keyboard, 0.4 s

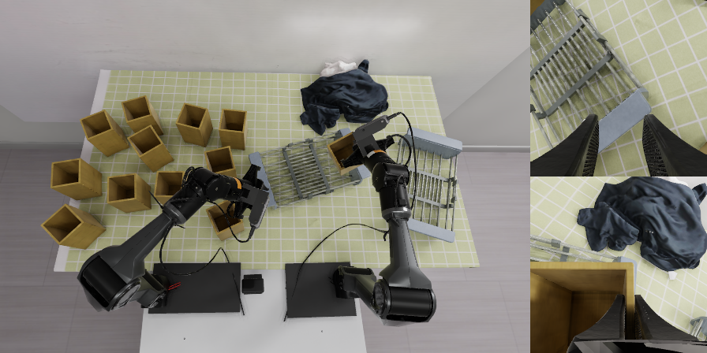R 304 741 384, -1 69 72, 85 -37 37, 6. L 22 768 230, 56 81 14, -32 37 -87, 29. Camera 982, 4 94 35, 100 -4 0

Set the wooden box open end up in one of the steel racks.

R> d43 r8 w7 k2 e7 j3 x6 L> a18 f1 s14 k3 q6
